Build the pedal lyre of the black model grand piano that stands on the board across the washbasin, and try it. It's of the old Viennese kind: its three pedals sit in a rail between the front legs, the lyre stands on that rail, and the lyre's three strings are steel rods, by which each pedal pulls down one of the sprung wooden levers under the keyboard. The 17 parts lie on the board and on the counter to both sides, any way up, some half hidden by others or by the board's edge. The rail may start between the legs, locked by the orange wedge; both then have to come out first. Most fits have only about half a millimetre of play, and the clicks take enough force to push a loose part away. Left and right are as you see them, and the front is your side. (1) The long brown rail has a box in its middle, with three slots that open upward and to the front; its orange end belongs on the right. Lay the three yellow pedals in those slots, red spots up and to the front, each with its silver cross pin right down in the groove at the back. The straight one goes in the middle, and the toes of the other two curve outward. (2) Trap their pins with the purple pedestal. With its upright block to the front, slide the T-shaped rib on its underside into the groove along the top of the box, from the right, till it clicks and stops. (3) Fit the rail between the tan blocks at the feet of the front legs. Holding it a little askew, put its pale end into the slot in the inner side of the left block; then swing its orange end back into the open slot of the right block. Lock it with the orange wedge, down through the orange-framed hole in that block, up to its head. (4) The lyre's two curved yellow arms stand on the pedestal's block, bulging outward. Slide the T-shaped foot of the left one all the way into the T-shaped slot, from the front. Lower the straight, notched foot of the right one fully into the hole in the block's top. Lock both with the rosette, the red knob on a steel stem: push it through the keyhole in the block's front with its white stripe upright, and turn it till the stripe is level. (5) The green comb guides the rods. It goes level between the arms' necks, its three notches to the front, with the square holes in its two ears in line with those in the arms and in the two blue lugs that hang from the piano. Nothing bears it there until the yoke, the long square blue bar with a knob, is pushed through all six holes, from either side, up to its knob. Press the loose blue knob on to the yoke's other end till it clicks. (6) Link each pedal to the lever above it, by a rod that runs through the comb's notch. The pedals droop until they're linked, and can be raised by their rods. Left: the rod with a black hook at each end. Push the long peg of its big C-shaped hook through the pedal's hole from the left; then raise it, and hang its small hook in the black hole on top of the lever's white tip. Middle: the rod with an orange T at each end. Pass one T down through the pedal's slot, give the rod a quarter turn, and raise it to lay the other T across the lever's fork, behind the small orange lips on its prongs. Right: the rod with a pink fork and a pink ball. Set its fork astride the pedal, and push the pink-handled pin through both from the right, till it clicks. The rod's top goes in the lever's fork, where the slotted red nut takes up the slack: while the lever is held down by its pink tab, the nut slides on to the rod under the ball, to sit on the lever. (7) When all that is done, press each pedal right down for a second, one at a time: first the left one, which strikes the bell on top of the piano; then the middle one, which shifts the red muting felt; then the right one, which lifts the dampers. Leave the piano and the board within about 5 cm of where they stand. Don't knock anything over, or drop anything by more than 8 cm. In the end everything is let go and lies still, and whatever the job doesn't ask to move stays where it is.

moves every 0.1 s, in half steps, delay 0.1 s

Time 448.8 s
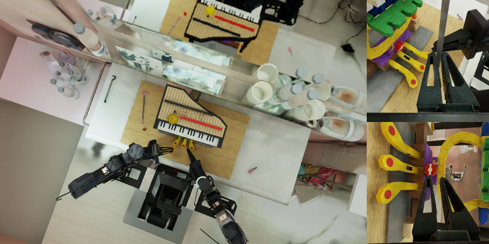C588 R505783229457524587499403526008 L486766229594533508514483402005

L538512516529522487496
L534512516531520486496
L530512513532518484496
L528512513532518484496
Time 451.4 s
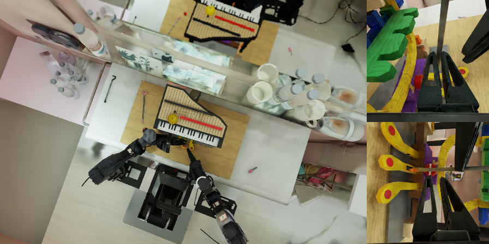C588 R505783229457524587499403526008 L501778238598515489485528405005

L498492500
L498492500
L498492500
L498492500
L498492498
L498496500
L498496500
L498496500
L498496500
L500496500
L500496500
L500496498
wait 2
L498496498502504500496
L496494496502510500496
L494496501500512502496
L494496503500512502496
L496498502
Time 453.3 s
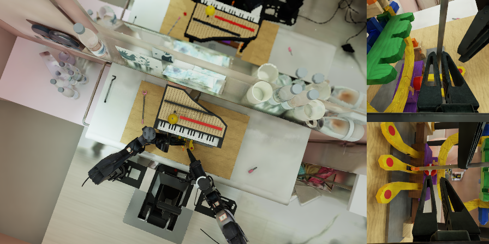C588 R505783229457524587499403526008 L500777237597515482478530407005

L500500504
hold
hold
hold
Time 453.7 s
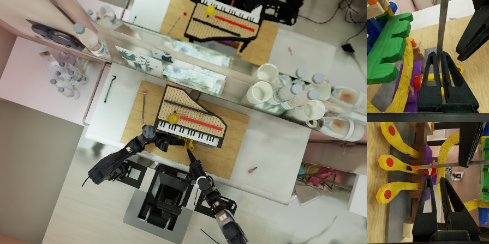C588 R505783229457524587499403526008 L499777237597515480476529407005

hold
hold
hold
hold
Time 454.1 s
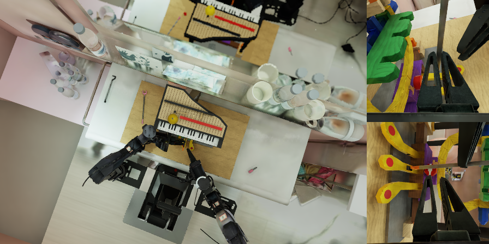C588 R505783229457524587499403526008 L500777237597516480476529407005

hold
L502502502
L504504504
L504508504502500500496
L502512504
L500516502
L498518500
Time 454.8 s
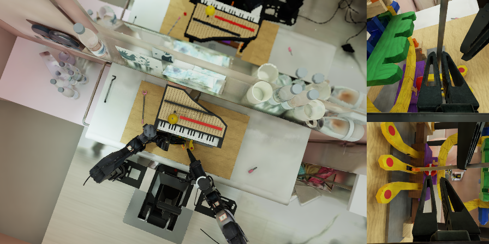C588 R505783229457524587499403526008 L501777238597515480476531408005

L497514494
L497510492
L499514494
L500518498
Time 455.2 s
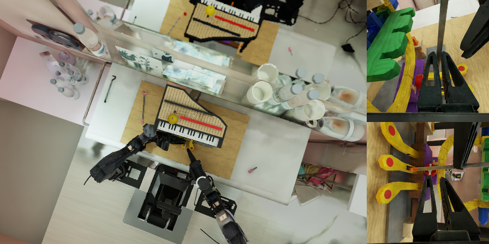C588 R505783229457524587499403526008 L500779238597515480476531408005

L500520500
L500524500
L500526500
L500500500500500500496
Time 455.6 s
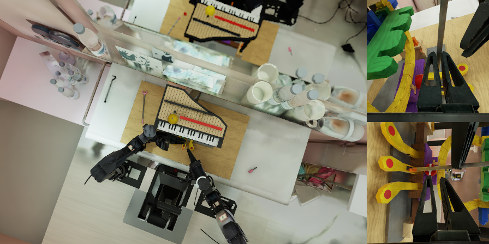C588 R505783229457524587499403526008 L500779238597514480476532408005

hold
hold
L498508498
L498508498
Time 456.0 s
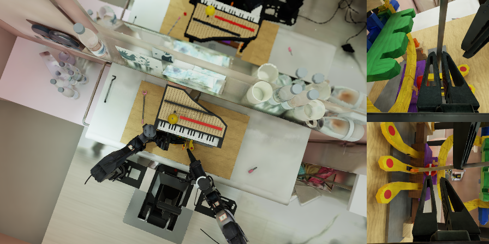C588 R505783229457524587499403526008 L500779239597513480477533409005

L498504496
L498502496496502504496
L497504492495502507496
L499502490495502507496
L499504490
L497506494
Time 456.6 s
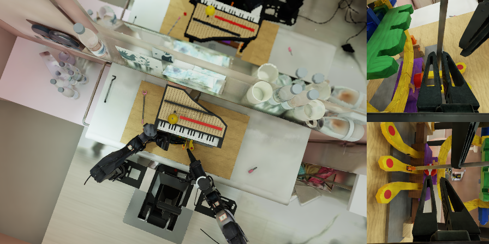C588 R505783229457524587499403526008 L500779238596516479475529408005

L497506494
L499504494
L500504496
L499504494
L499504494
L499504494
L500504496
L499504494
L500502496
L500502496
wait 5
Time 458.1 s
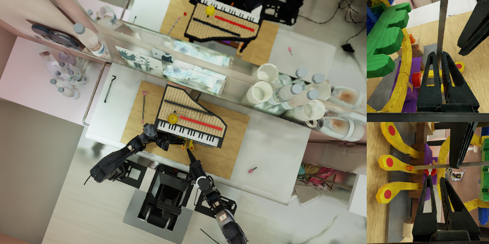C588 R505783229457524587499403526008 L500780238596517479475529408005

hold
hold
L500504500
L498508502502500502496
L498512504
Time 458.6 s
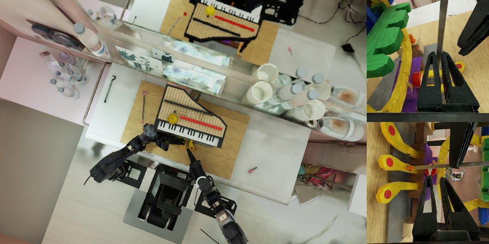C588 R505783229457524587499403526008 L500780238596517479475530408005

L500514504
L501516506
L501518506
L500514504
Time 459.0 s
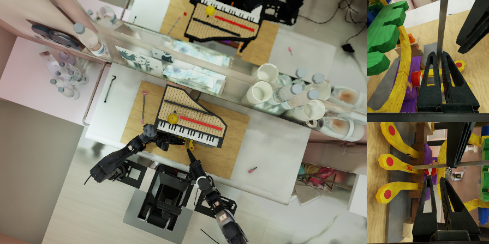C588 R505783229457524587499403526008 L500781238596517479475531408005

L500510504
L500506504
L500506504
L500506504
L500506504
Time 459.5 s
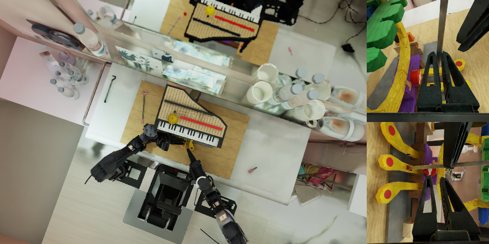C588 R505783229457524587499403526008 L500782238596517479475531408005

L498504504
L498502504
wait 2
R500496502495502507500 L500502502
R502494502491504513500 L500504502498496500496
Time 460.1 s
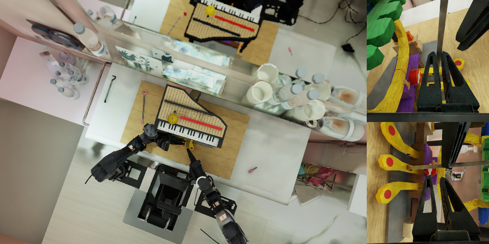C588 R505784229457524587500404527008 L500782238596517479474531408005

R504490502488506521500 L500504504498484496496
R508488501485508528500 L500502504497476492496
R512488501483508530500 L498502498499472490496
R512486501483508530500 L498498496499470488496
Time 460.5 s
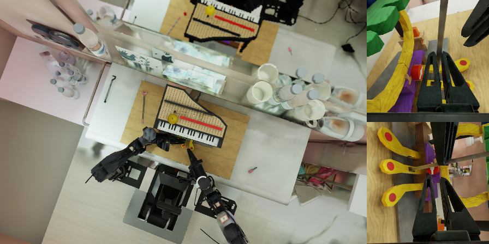C588 R506783229457526587520409537008 L500784239599513493490529405005

R512486501483510530500 L497500494499470490496
R510486501484510532500 L497500494499470490496
R510488499484510532500 L498500496497470490496
R512488499483510530500 L498500496497470490496
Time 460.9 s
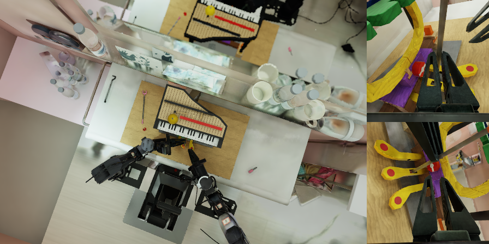C588 R508781229458527586543422546008 L500783239599506516513528405005

R512486499481508530500 L500500496495470491496
R512484501483510530500 L500498498493470493496
R514484500483510530500 L500496500491472493496
R512488497483510530500 L500496504489472493496
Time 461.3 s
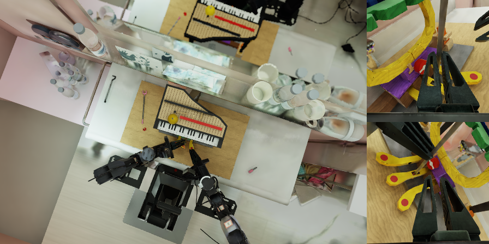C588 R510779228457529585562441551008 L500783239593502537535521409005

R514486496483512530500 L500496504489470495496
R512486497483510530500 L502496504490470497496
R512486499484510532500 L502496504489470495496
R514486498483510530500 L503496506489470495496
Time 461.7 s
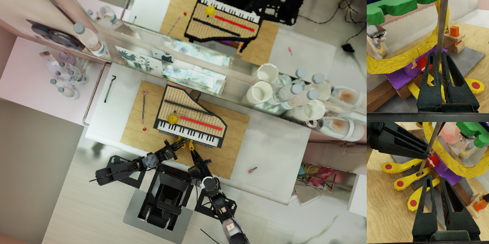C588 R511778228457530585576461552008 L501782240585502553553514416005

R514488496483510530500 L503492506492470497496
R512486497483512530500 L500490504492468497496
R511486495481512530500 L500488504494468497496
R511486495483512530500 L502486504494470497496
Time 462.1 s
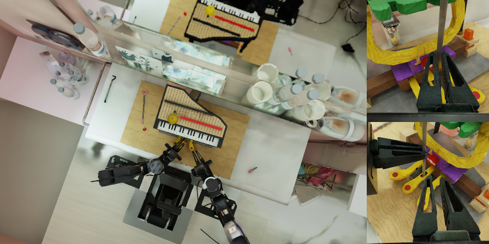C588 R513776227457531585586486549008 L501782240571505570570506429005

R510486497483510530500 L501484506494468497496
R508488501483510530500 L500480504496468496496
R505490507483512530500 L500480504494468497496
R499494510481512530500 L501482506492468497496
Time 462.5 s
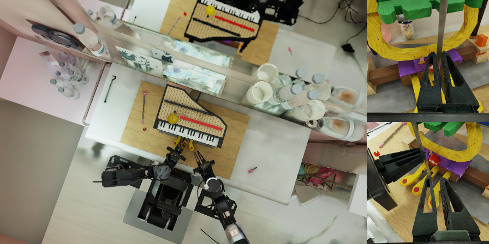C588 R514774226457532584590513542008 L501780241554508584584503445005

R497496512481510530500 L501484506494476499496
R498498514481510530500 L503488506496484498496
R498500514481510530500 L500492504498492498496
R496500515481510530500 L500494502
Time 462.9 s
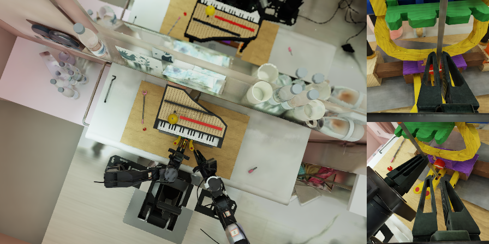C588 R513771228456531584587539531008 L502779242542512590591501458005

R498500514481512528500 L498496502
R498502514479512529500 L498496502
R498500514479510529500 L498496500
R498500514481510528500 L498496500
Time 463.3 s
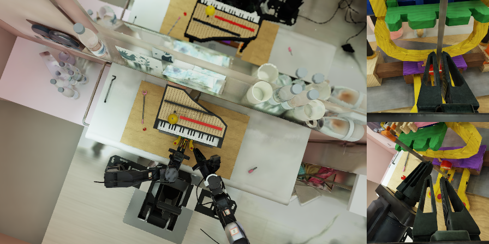C588 R512770230455532583576563516008 L502778242541512590591501458005

R498500514481512530500 L498496500
R498502514479512531500 L498496502
R498502514479510529500 L498496502
R498500514481510528500 L498496500
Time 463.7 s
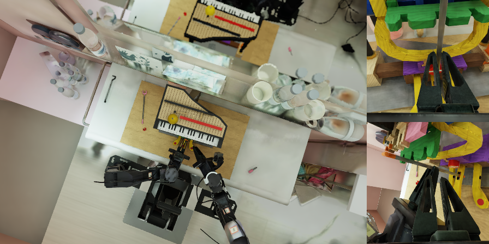C588 R512769232454533583560580501008 L502778242541512590591501458005

R498500514481512528500 L498496500
R498502514479512529500 L498496500
R499502512484508522500 L498496502
R499502510490506515500 L498496502
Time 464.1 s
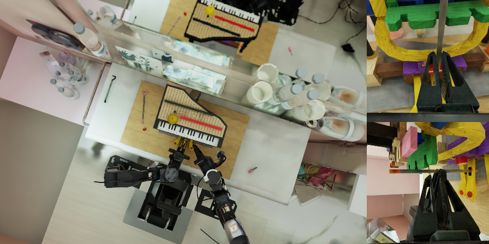C588 R511768234454533582543589488008 L502778242541512590591501458005

R501504506493504507500 L498496500
R500504504 L498496500
R500506504 L498496500
R500506504 L498496502
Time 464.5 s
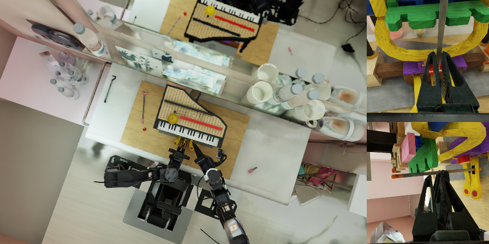C588 R511767235454534582539591485008 L502778242541512590591501458005

R500506502 L498496502
R500504502 L500496500
R500504502 L498496500
R500504502 L498496500
R500504502
R500504502
R500504502 L498496502
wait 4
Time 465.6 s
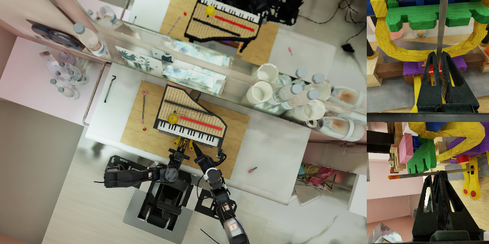C588 R511768235454534582539591484008 L502778242541512590591500458005

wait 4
L500500498
L500500496
L500500500498498502496
L500498502494498503496
L503498506490498503496
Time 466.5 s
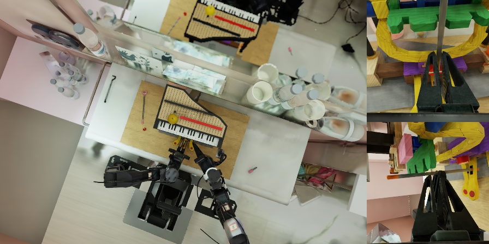C588 R511768235454534582539591484008 L502778242540514591591500459005

L503498510487496506496
L505500509487496506496
L503500512488496503496
L503500508494498503496
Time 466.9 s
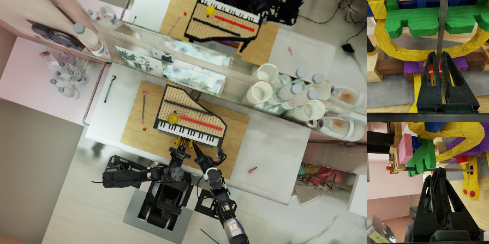C588 R511768235454534582539591484008 L502778243538522590592499462005

L502502504
L500504502
L500504502
L500504502
L500504502
L500504502
L500504502
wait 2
L500506500
L500510498500500502496
L500512496
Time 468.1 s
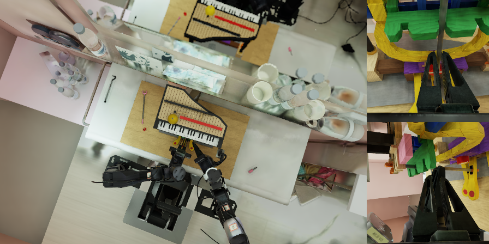C588 R511768235454534582539591484008 L502778244537523590593499462005

L499516494
L499512494
L499508494
L501506494
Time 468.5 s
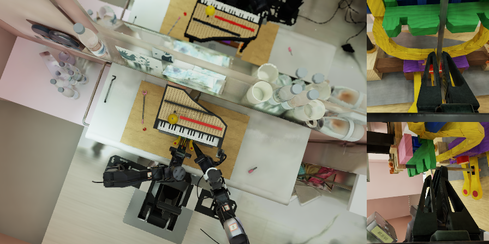C588 R511768235454534582539591484008 L502779244537523590593499462005

L501506494
L499504494
L499504494
L501506494
L501506494
L501506494
L499504494
L499504494
L501506494
L501506494
L499504494
L499504494
L501506494
L501506494
L501506494
L499504494
L499504494
L501506494
L501506494
L501506494
L501506494
L499504494
L500502496500500502514
L500500498500500502513
L500502498500500502509
L504504496
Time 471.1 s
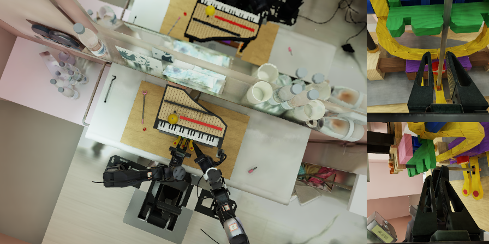C588 R511768235454534582539591484008 L501779244535523591593500464016

L503502494
L505500491
L502500484
L499498476
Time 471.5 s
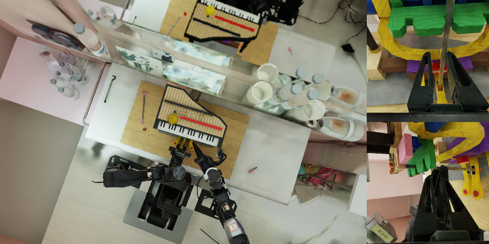C588 R511768235454534582539591484008 L501779244534523591594500465016

L492498463
L486494453
L473506475496504515500
L460520503495504527500
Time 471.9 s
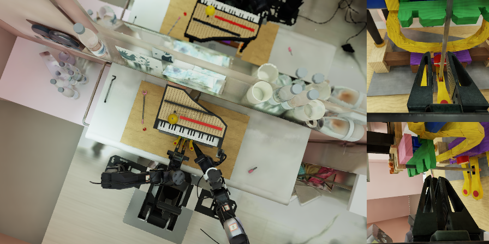C588 R511768235454534582539591484008 L497779239533525591594503465016

L450526524494500531500
L445530533494498531500
L457528525493500527500
L454528519493500525500
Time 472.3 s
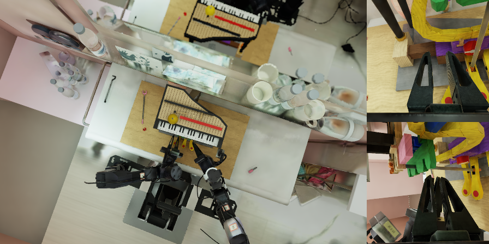C588 R511768235454534582539591484008 L488783244526533591592518467016

L446530520491498529500
L450528518491498525500
L450526516489498525500
L441528513487498528500
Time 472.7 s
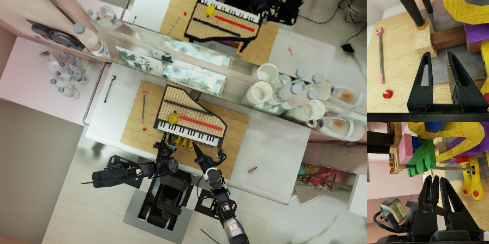C588 R511768235454534582539591484008 L477788250515543589588534468016

L445524512489498523500
L445524508487498524500
L436528505485498526500
L440524503487498524500
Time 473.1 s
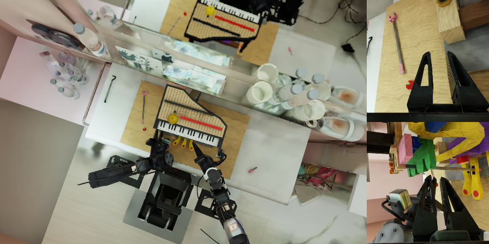C588 R511768235454534582539591484008 L466792252506550586583545468016

L438512505484496520500
L434504508482492522500
L447496508486492516500
L443472513485490512500
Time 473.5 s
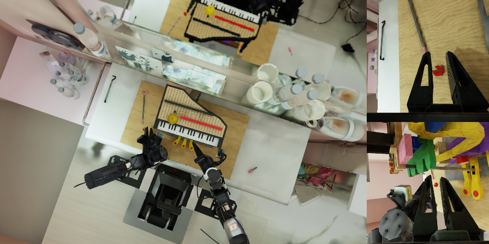C588 R511768235454534582539591484008 L453794254492559581577555468016

L426450521483484512500
L414432518483480510500
L411432510481480508500
L420448503481482506500
